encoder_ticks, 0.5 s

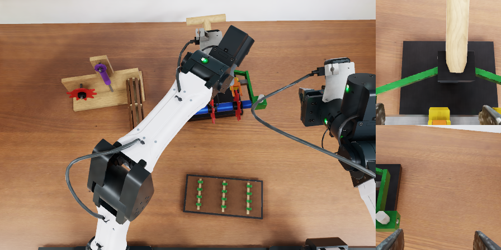R joints 2 65 61 -34 -2 -2, 348 -222 269, 80 8 -60, 10 -99 1, 46. L joints -36 119 112 -55 -24 -36, 451 4 192, 59 6 -80, 10 -99 0, 64. Camera 25 41 881, 37 2 -93, 0 -100 -2
2075,2786,2747,1663,2021,2028,46,1640,3401,3328,1421,1779,1636,64

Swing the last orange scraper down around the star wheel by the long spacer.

2075,2786,2747,1663,2021,2028,47,1629,3393,3332,1419,1758,1620,64
